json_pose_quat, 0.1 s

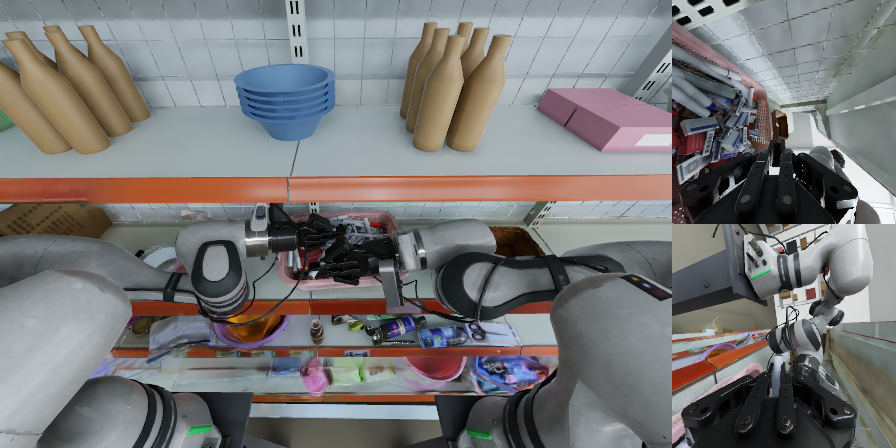R 275 50 175, -7 97 -25, 13 26 96, 15. L 394 -1 164, 27 -94 -19, -9 -23 97, 15. Camera -28 0 622, 70 1 -71, 1 -100 -1
{"right": {"position": [0.275, 0.050, 0.175], "rotation": [0.067, -0.030, -0.789, -0.610], "gripper": 0.015}, "left": {"position": [0.394, -0.001, 0.164], "rotation": [0.619, 0.771, 0.050, 0.137], "gripper": 0.015}}

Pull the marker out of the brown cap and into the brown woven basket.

{"right": {"position": [0.264, 0.047, 0.170], "rotation": [0.069, -0.031, -0.797, -0.599], "gripper": 0.000}, "left": {"position": [0.404, -0.004, 0.166], "rotation": [0.622, 0.769, 0.057, 0.134], "gripper": 0.000}}
